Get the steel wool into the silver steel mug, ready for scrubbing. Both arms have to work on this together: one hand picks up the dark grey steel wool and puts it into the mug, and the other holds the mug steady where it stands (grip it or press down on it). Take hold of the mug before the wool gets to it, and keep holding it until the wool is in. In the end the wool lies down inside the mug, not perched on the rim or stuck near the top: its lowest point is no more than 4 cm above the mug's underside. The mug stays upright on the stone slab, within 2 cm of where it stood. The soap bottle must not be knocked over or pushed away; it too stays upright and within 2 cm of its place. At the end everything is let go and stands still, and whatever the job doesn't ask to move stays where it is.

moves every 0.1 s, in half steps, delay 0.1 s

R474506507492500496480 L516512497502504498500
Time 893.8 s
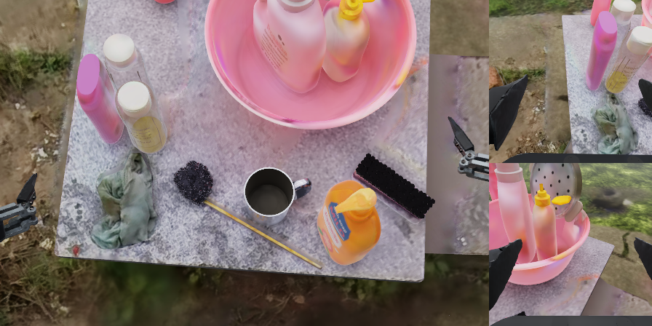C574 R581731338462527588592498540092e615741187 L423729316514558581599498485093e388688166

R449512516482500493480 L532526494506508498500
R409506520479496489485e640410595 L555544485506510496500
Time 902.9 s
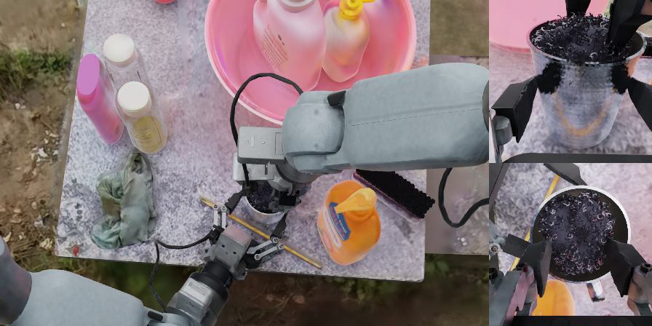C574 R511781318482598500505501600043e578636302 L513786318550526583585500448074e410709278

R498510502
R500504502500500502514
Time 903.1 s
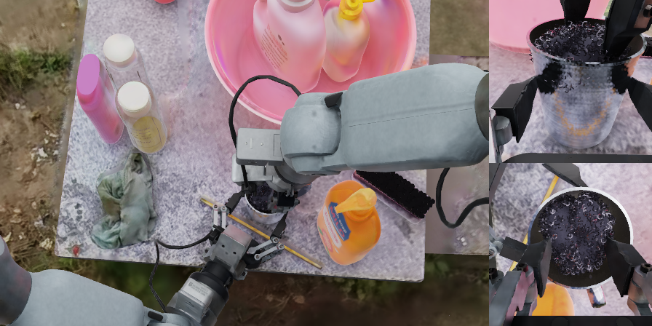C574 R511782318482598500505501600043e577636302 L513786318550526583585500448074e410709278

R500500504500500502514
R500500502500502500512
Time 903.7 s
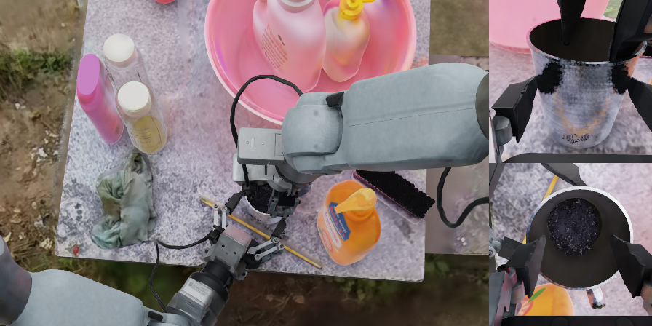C574 R511782318482598500505501600056e577636302 L513786318550526582585500448074e410709278

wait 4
R504474500
R508448500
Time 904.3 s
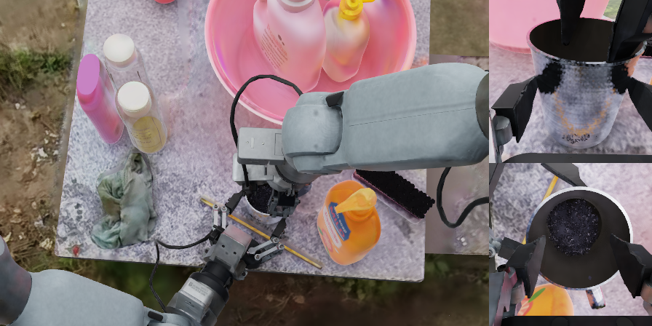C574 R511781318482598499505502600056e577636302 L513786318550526582585500448074e410709278

R510426500 L500500500500500500519
R512420497 L498500498500500500519
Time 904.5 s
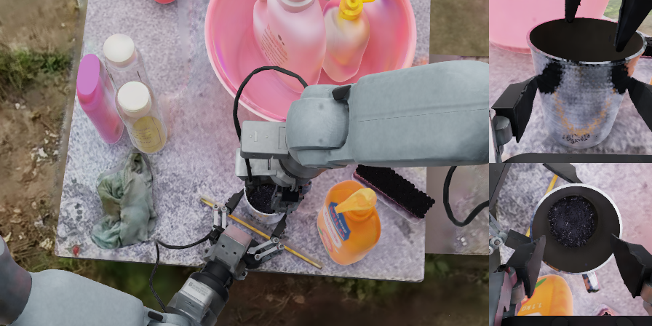C574 R513775318482598499505502600056e580632299 L513786318550526582585500448075e410709278

R510424498502500500536 L498498496500500500516
R508434498502500500536 L496500496500500500507
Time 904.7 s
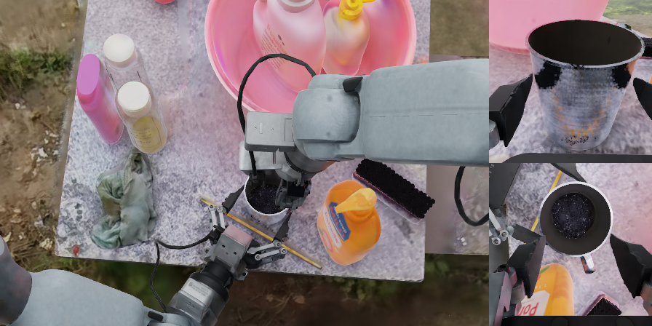C574 R514767318482598500505501600060e583627294 L513786318551526582585500448088e410709278

R506450496500500500527e494456460 L481494477
R506462498500500500509e484460465 L468490456
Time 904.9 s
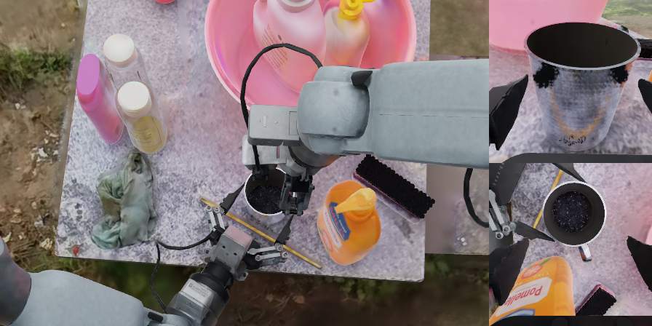C574 R515761318482598500505501600087e584622290 L513785317551525582585500448092e409709278

R508482500 L463490444
R502496498 L465490444
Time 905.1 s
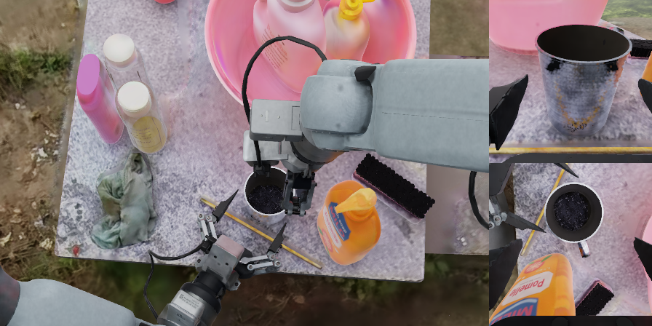C574 R515758318482598500505501600092e583619287 L510783313551524583585500448092e406708275

R500502494 L465490444
R500500496e482488493 L467490444
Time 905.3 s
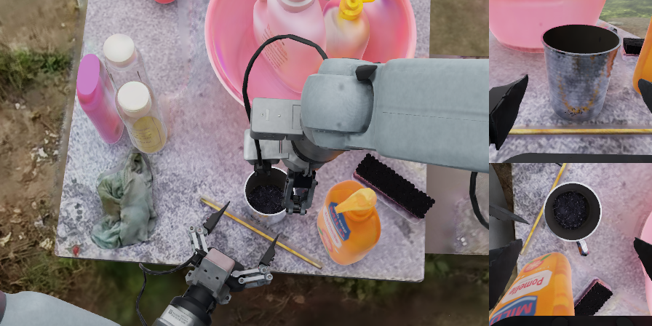C574 R515758318482598500505501600092e582618286 L506781307551524583585500448092e402708272

R500500496e480488491 L467488444
R504500498 L465488444
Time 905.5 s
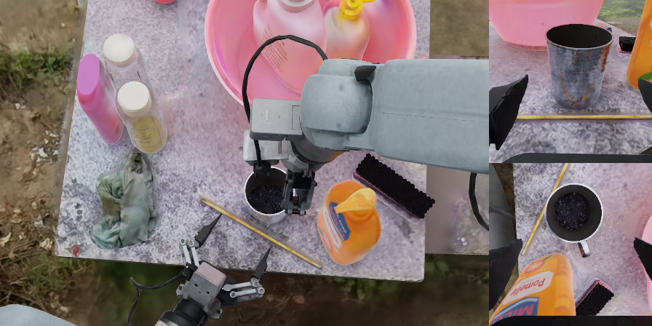C574 R515758318482598500505501600092e581618286 L503779302551524583585500447092e399707269

R502502496 L470478454
R500502496 L476466465e462476458
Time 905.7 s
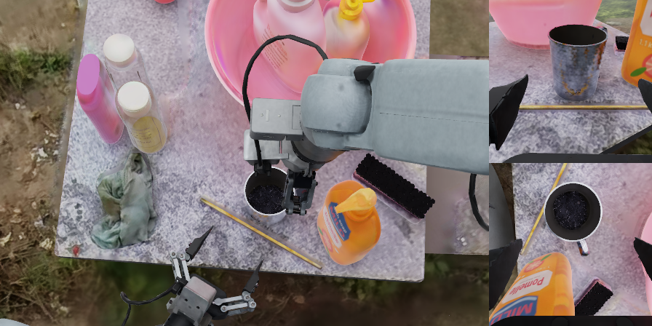C574 R515758318482598500505501600092e580617286 L500777297551525582585500447092e395706265

L487464479e470478466
L493474484
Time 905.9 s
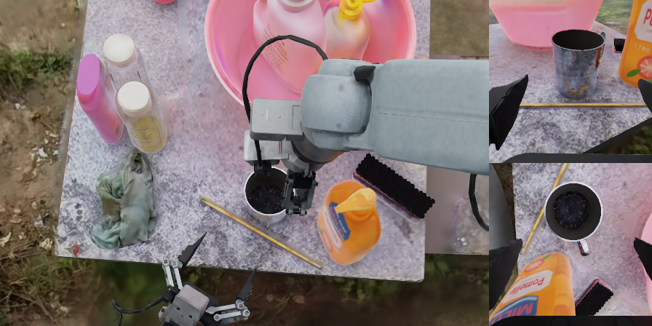C574 R515758318482598500505501600092e580617286 L498773294551525583585500448092e392703261

L496486492
L498498496
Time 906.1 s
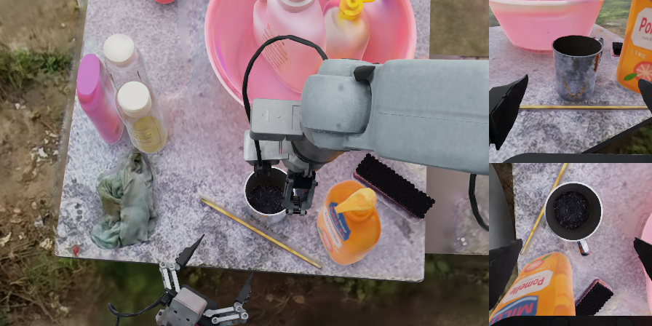C574 R515758318482598500505501600092e580617286 L497771293551525583585500448092e390702260

L498504498
L498504496
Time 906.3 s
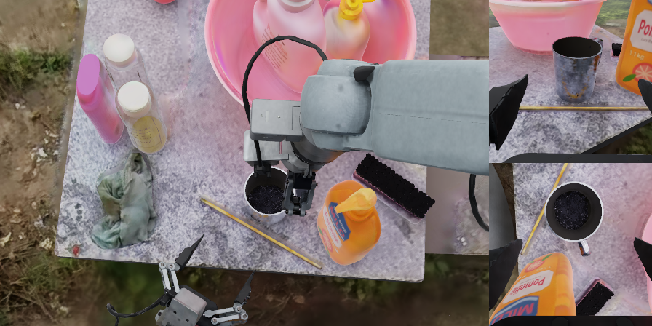C574 R515758318482598500505501600092e580617286 L497770293551525583585499448092e390702259

L498504496
L498504498
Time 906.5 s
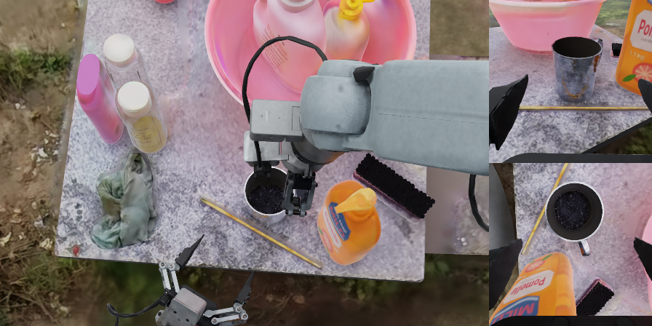C574 R515758318482598500505501600092e580617286 L498770293551525583585500448092e390702259

L498504498
L498504498
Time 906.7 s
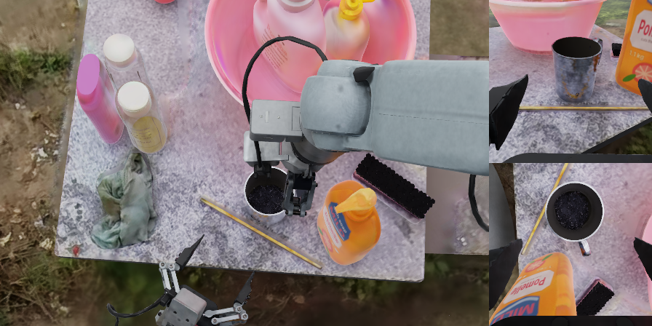C574 R515758318482598500505501600092e580617286 L498770293551525583585500448092e390702259

L498504498
L498504498
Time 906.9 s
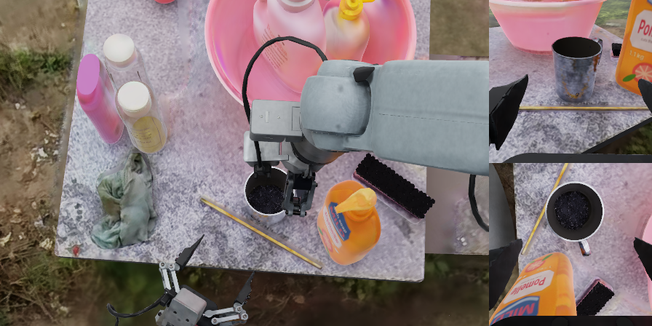C574 R515758318482598500505501600092e580617286 L498770293551525583585500448092e390702259

L498504498
L498504498
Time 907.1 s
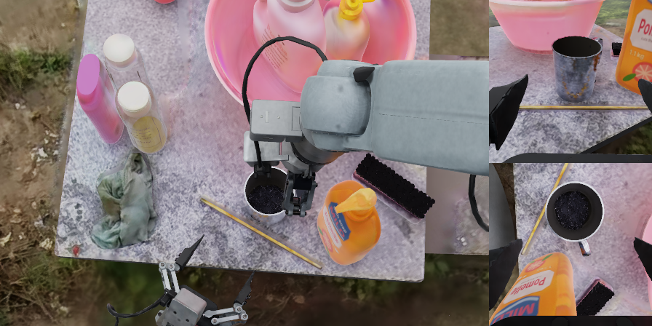C574 R515758318482598500505501600092e580617286 L497770293551525582585500448092e390702259

hold
hold
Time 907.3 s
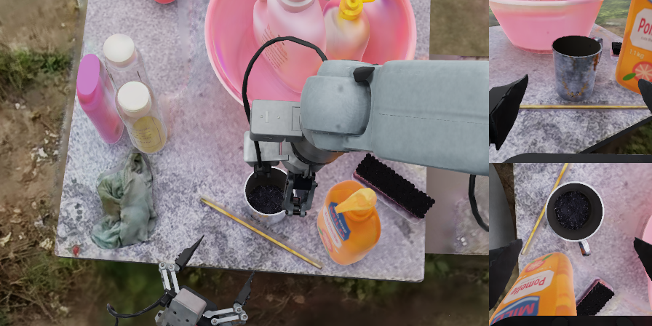C574 R515758318482598500505501600092e580617286 L497770293551525582585500448092e390702259

done
